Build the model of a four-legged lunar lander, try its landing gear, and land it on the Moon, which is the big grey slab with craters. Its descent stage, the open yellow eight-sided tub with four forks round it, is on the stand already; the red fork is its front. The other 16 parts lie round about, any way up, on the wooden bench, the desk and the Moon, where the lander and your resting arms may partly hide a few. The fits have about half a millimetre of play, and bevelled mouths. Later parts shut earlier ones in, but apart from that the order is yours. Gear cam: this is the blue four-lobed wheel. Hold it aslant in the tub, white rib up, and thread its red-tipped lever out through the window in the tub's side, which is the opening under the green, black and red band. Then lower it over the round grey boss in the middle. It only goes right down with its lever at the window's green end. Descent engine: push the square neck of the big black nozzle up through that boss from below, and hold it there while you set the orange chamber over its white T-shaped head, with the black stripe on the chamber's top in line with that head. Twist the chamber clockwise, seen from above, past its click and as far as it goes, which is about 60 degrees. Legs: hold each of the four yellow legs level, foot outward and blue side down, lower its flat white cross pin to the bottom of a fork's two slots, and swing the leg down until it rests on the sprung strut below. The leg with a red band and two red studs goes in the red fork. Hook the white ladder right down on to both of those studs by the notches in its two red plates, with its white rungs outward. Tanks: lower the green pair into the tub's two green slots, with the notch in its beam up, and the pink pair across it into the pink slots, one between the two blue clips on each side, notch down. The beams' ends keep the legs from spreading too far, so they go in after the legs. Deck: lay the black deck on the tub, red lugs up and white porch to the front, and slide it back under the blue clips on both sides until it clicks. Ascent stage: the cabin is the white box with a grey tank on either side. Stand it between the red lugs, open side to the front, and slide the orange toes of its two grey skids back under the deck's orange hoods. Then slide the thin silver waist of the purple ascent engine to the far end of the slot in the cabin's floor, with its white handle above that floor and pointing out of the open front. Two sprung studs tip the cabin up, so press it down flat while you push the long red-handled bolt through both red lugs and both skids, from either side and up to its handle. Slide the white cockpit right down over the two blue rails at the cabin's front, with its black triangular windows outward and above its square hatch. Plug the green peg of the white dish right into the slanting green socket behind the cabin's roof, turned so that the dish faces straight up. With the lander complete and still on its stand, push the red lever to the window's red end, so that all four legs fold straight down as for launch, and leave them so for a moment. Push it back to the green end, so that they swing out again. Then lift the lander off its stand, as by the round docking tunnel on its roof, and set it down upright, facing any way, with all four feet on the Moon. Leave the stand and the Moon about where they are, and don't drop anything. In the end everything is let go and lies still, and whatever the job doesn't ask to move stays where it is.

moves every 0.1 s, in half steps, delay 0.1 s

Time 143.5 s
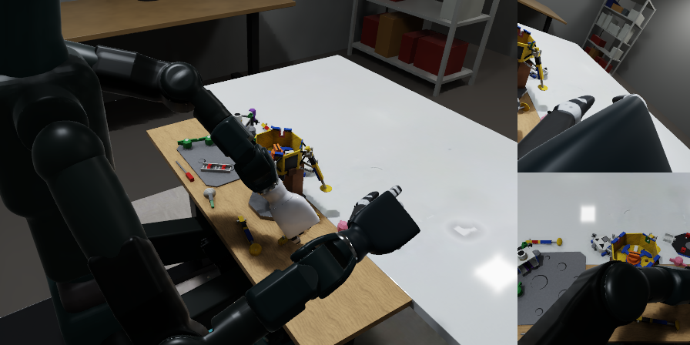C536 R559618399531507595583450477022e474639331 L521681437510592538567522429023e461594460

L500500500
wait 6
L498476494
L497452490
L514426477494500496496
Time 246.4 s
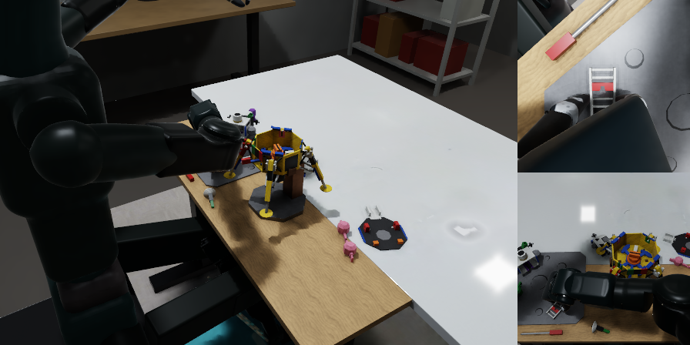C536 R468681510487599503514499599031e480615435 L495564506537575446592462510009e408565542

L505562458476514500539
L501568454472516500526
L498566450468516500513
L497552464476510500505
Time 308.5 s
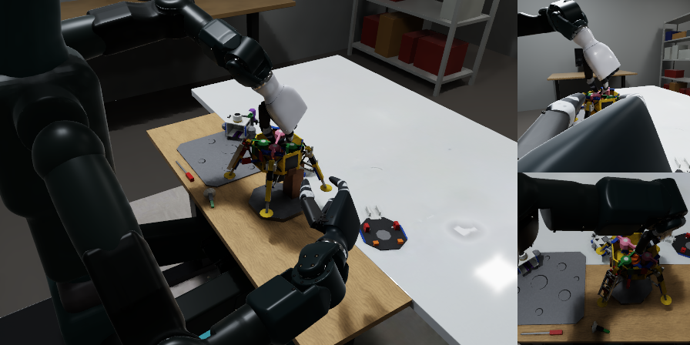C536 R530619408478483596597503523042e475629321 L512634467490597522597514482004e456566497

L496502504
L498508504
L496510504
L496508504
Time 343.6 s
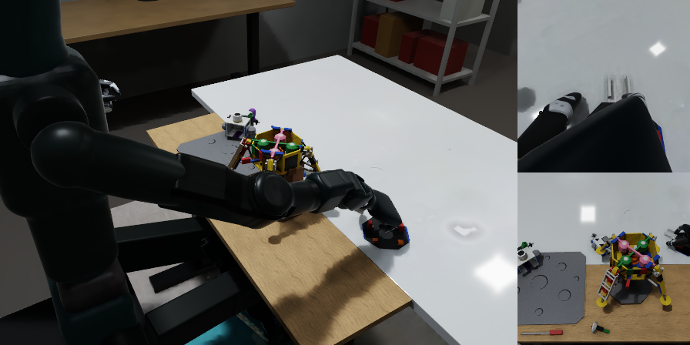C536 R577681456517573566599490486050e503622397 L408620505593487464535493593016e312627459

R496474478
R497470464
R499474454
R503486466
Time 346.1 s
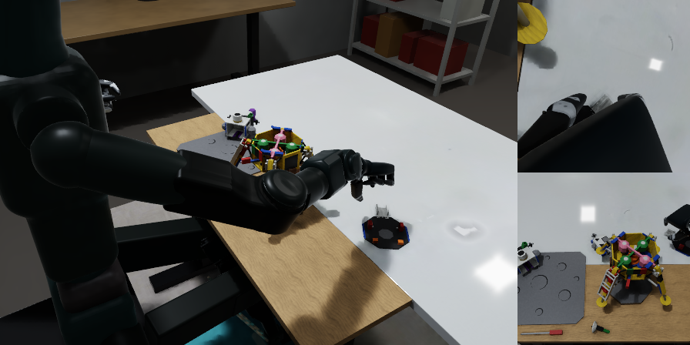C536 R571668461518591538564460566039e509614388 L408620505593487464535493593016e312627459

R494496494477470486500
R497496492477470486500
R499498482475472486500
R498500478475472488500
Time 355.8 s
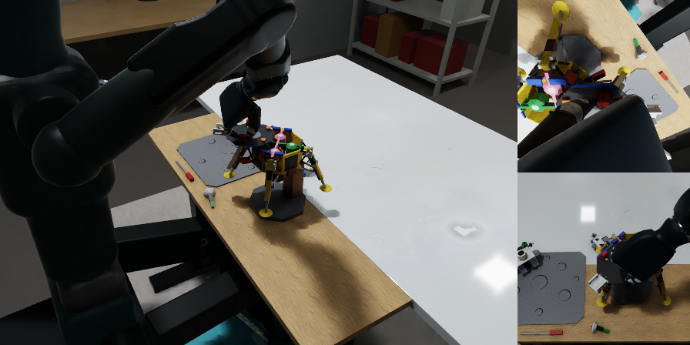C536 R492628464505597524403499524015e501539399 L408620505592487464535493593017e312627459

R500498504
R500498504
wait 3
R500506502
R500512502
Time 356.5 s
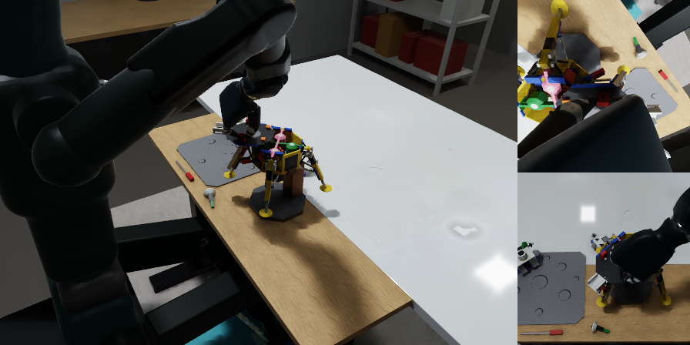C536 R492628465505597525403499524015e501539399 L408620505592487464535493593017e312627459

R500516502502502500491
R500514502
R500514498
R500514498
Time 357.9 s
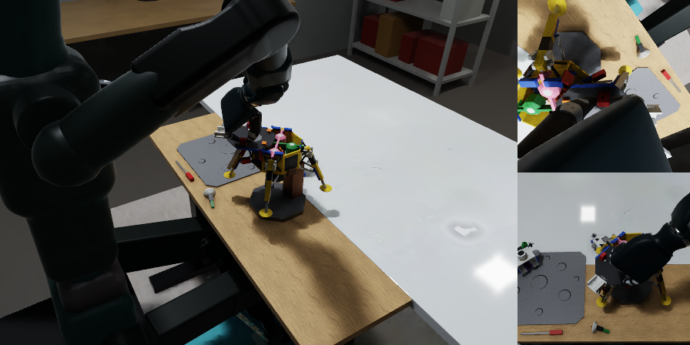C536 R492632466505596526403499524015e502542400 L408620505592487464535493593017e312627459

R517502491
R517502491
R519502491
R517502493
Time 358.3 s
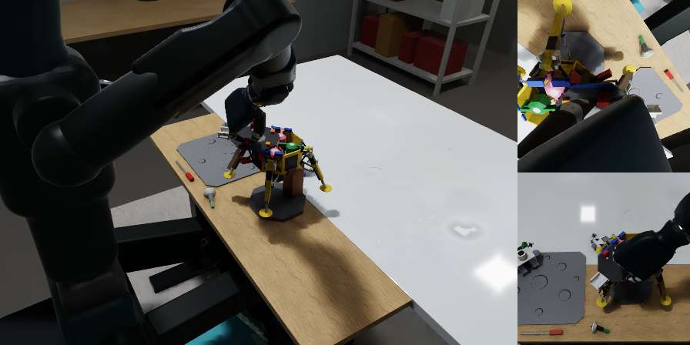C536 R495632465505596527403499524015e503542399 L408620505592487464535493593017e312627459

R517502493
R521502491
R523502492
R525502492
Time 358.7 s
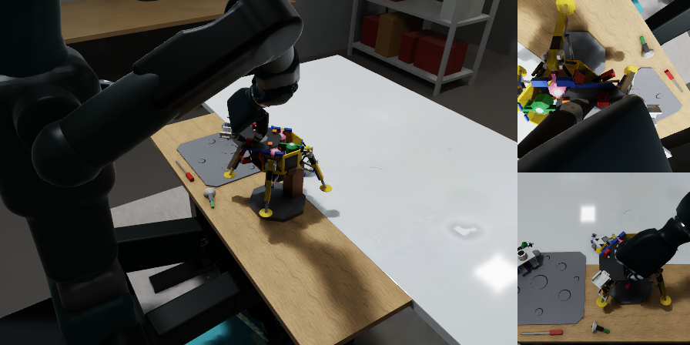C536 R496631465504596527403498523015e503543399 L408620505592487464535493593017e312627459

R529500490496504498491
R531502490496504496491
R531500492498504496491
R531500492498504496491
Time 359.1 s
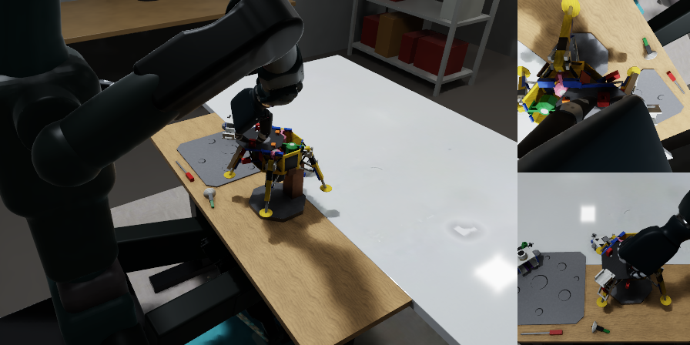C536 R498631464504597526403498523015e504543399 L408620505592487464535493593017e312627459

R531500492500506496491
R533500494500506496491
R537500493500506494491
R533500494500504496491
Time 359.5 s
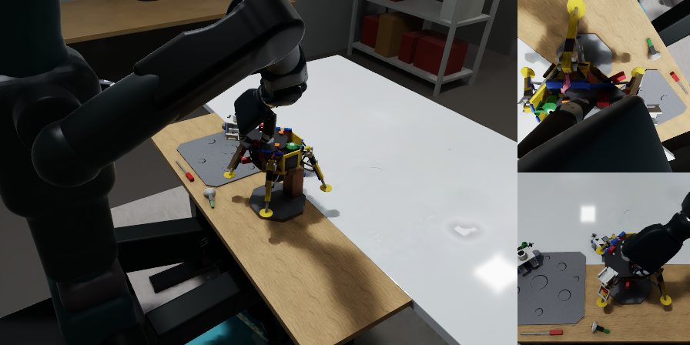C536 R500632463505597525403498523015e504543398 L408620505592487464535493593017e312627459

R531500494498506496491
R529500494498508498491
R528498496500508498491e507506486
R524500496500510498491e507506486
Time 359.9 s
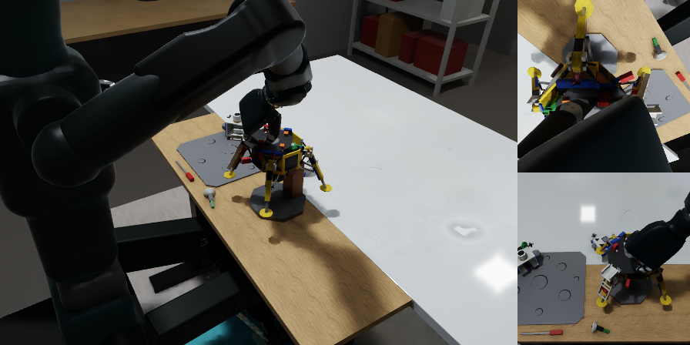C536 R503632463506597525403499524015e504544397 L408620505592487464535493593017e312627459

R522500496500510498491
R520500497500508498491
R520500495500506498491
R520500495500504498491
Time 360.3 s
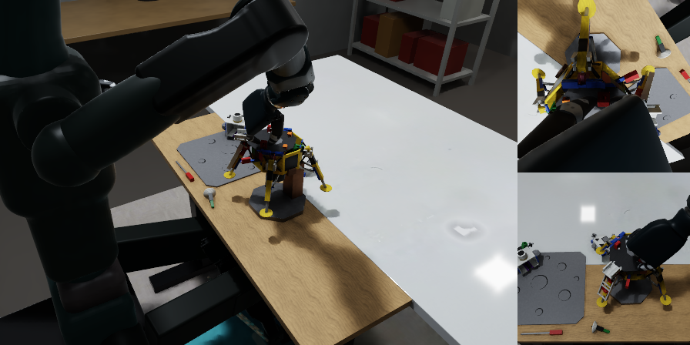C536 R505632462506597525404499527015e505544396 L408620505592487464535493593017e312627459

R520498495500500498491
R520498495
R518500495
R518500495500506498491
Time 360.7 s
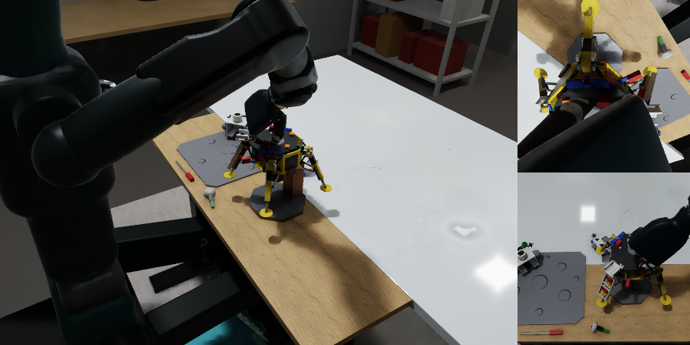C536 R506632462506597525403499526015e505545396 L408620505592487464535493593017e312627459

R518500497500506498491
R516500497
R516498497
R516498497
R516498497
R512500499
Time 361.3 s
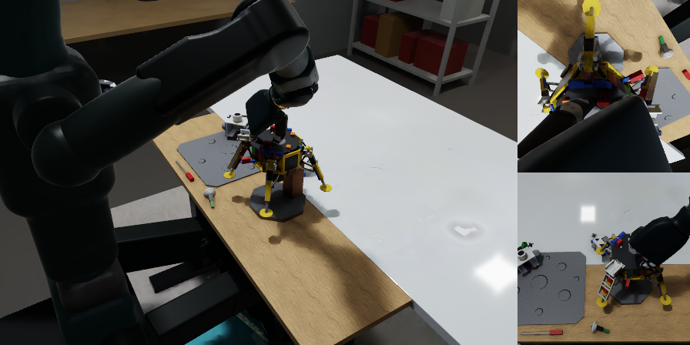C536 R507632462506597525404500526015e506545396 L408620505592487464535493593017e312627459

R510500499
R506500498
R504500500
R504500500
R504500500
R506500498
R506500496
R508500497498500498491
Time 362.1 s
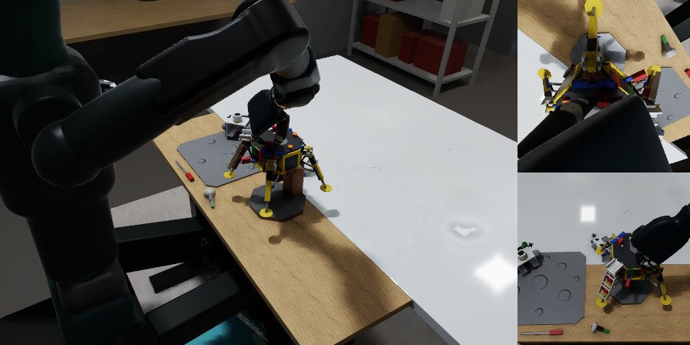C536 R508631462507597525404500528015e506545395 L408620505592487464535493593017e312627459

R506500496
R506500496
R506502496
R506502496
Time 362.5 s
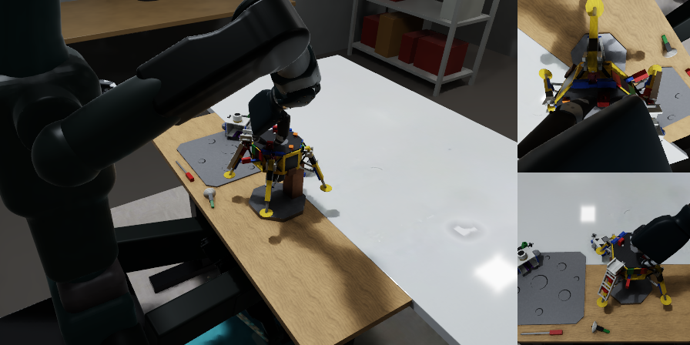C536 R508631461507597525404500528015e506545395 L408620505592487464535493593017e313627459

R506500496
R506500496
R504502496
R506502496
R506502496
R506500496
R506500496
R504500498500498500525 L525512514490490497536
R502500500500500500525 L550522530482480495536
R500500500500500500512 L548516524484482493518
R494500500500498500505 L548512524487482491506e557558482
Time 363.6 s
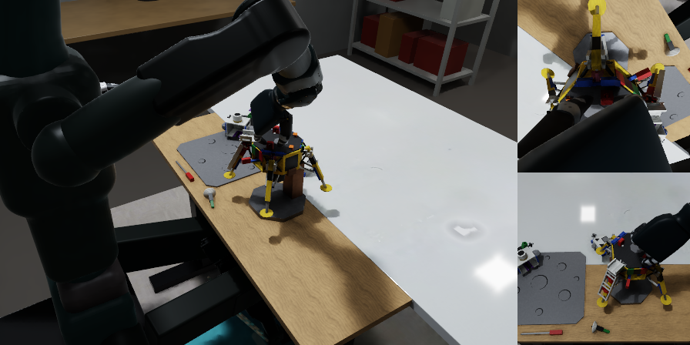C536 R509631462508597525404500528026e506545395 L413623508595485473527501596047e317632458

R492500499 L552522532484478493500e567562483
R492500499 L550520532484480493500
R488488495 L552520530486480493500
R486474493 L554526534488478495500
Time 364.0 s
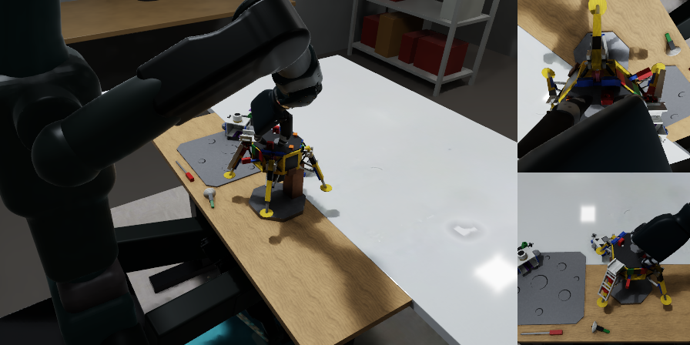C536 R510631461508596525404501529027e506545395 L422628514597480489513510599048e328642455

R484464493 L558530534486478495500
R484472497 L539516521492488495500
R477478492501498512500 L539518521494490498500
R463480483501498520500 L544534529494484504500
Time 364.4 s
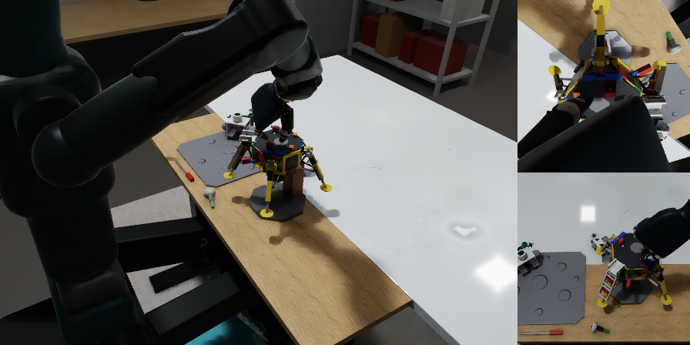C536 R510627460509596525404501530027e505542393 L431633520598478502502516599049e340650454

R461480479502500522500 L556540532490482501500
R467484484503498516500 L543522521492488497500
R465492483503498518500 L543522519496490500500
R457496479504500526500 L548534528498486506500
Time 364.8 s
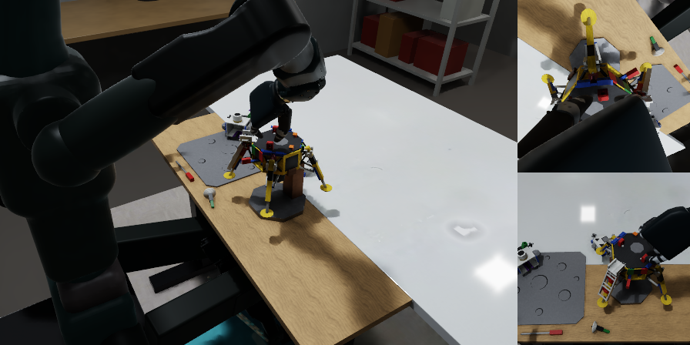C536 R507624457500597526405492532027e506542389 L439640525597481513491520597049e351655454

R456498477506500529500 L558542528494486506500
R465502479505500520500 L545524517496490502500
R465504479504500522500 L545522517500492502500
R460504477506500527500 L550532524502488506500
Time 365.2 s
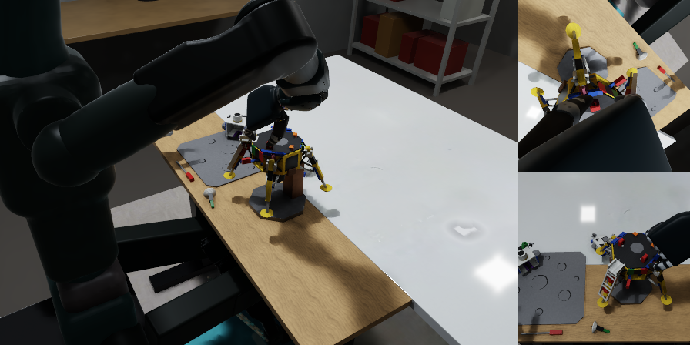C536 R503624453489595529408479534027e507544384 L448646530596485522481522596049e361658455

R456508473506500529500 L562540527501488508500
R465504479504500522500 L547522516500494504500
R466508477506500523500 L547520519504494506500
R460514475508502525500 L552528530507490511500
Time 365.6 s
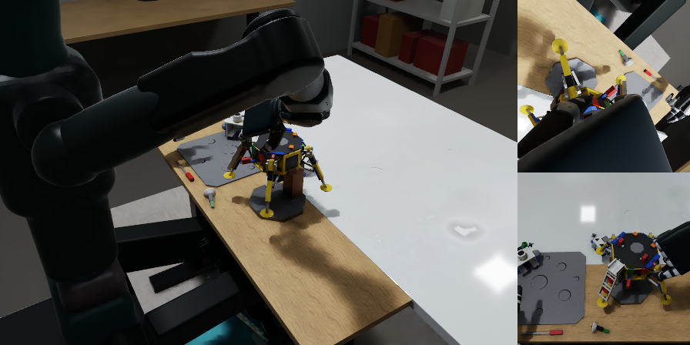C536 R499626449477592532413466535027e510548379 L457653535595490529474519595049e371660457

R456520467506502529500 L564534531507490511500
R466514473504500522500e515538465 L549520518504494504500e556502508
R466522473506504523500e515548459 L546516523508494507500e555500512
R463538463506506525500 L549522538511490511500
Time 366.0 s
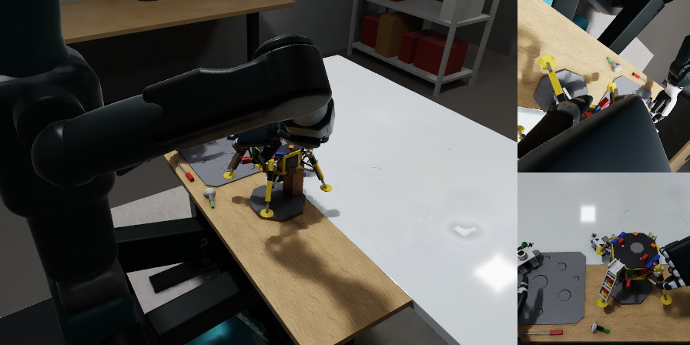C536 R494629445467587537419454536027e512554373 L466659540594495535466512593049e381661461

R459552455504508526500 L557526544513490511500
R466536467503506520500 L544512529510494507500
R464540469503506518500 L534504525506496504500
R460548469507510519500 L528502528506496504500
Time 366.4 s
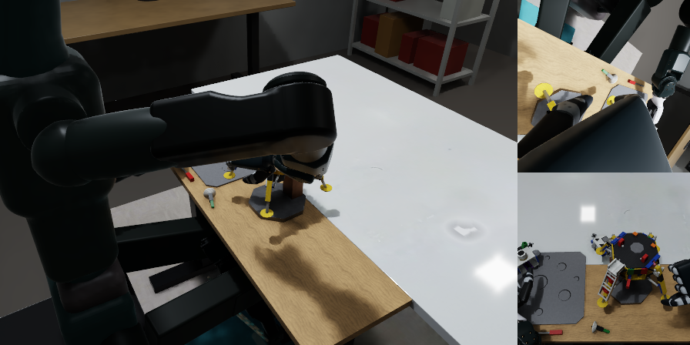C536 R490637439459582541428444540027e514563366 L475664546592499540461505592049e391660465

R455558463505512520500e504576452 L530504530508496505500
R462540471501506516500e501558462 L520496522506498502500
R462540471501508516500 L509496511
R458548471503512516500 L500498506
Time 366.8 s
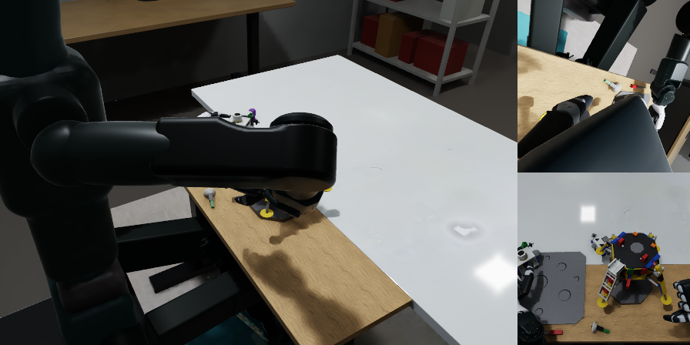C536 R486647434457578546435438544027e515574359 L479664550591500541459501591049e395659469

R452552468503512516500 L498502504e506498494
R458538475501506514500e491558463 L498502504e509498493
R461528481503506512500e489554461
R463526479501510512500 L502500496
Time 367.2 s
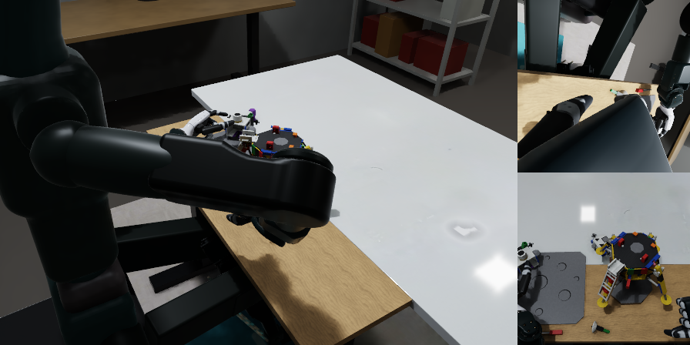C536 R482655430457575550442434548027e514583354 L478664552591500542458500591049e396659469

R464526477499508512500
R469516488503504510500
R473510492504502506500e486536471
R474506494504502506500e484536469
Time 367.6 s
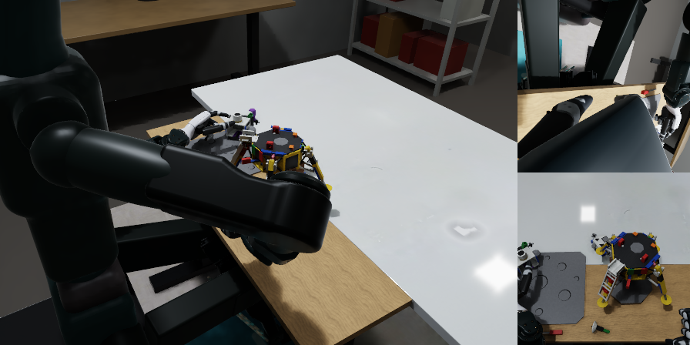C536 R478661427457574553448433552027e512589350 L479664551591500542458500591049e396659469

R475508488501504508500
R473510488501502508500
R476504496504500506500
R478502498504500506500e486526479
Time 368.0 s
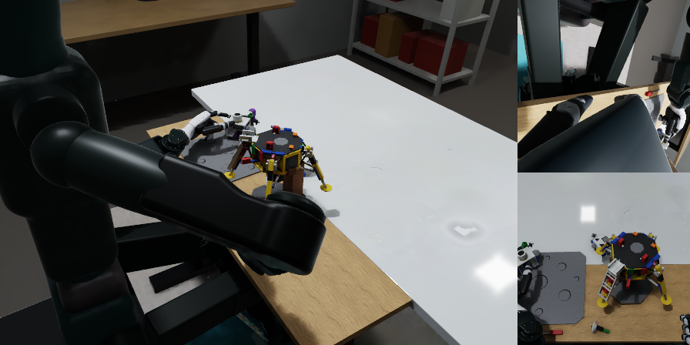C536 R477664424458573553451432555027e510594345 L478664551591500542458500591049e396659469

R482496503504500504500e487522481
R482498495502500506500
R482494497504496506500
R484490503504496504500
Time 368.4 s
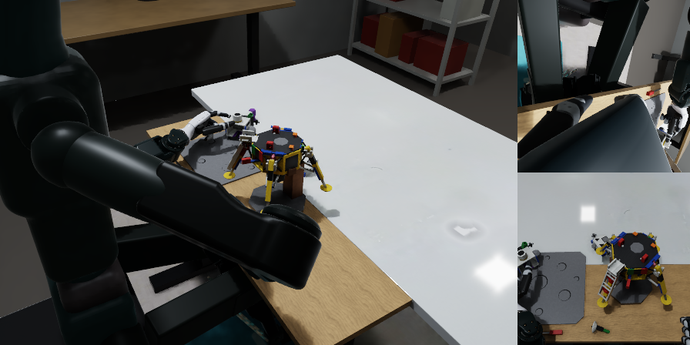C536 R476665424458573554453432556027e508596343 L478664551591500542458500591049e396659469

R486488505504496502500
R486488505506496502500
R490492503
R494494504
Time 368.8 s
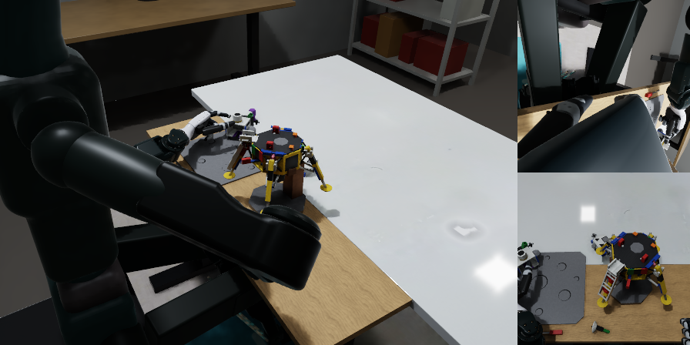C536 R475665424457572554453431555027e508596343 L478664551591500542458500591049e396659469

R496494504
R498496502
hold
hold
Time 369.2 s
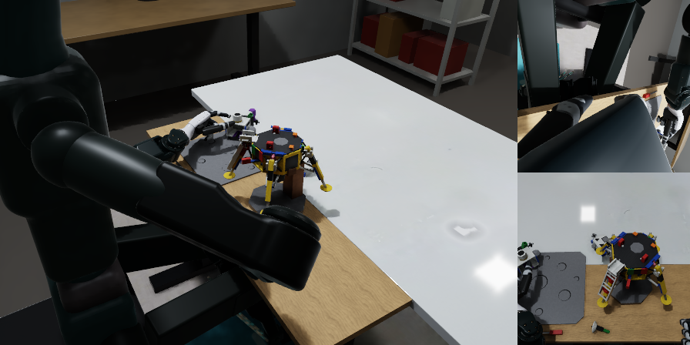C536 R474664424457571555453430554027e508597343 L479664551591500542458500591049e397659469

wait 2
L506500502
L512500505
L516498507
L516496507
L515494509
L509494509
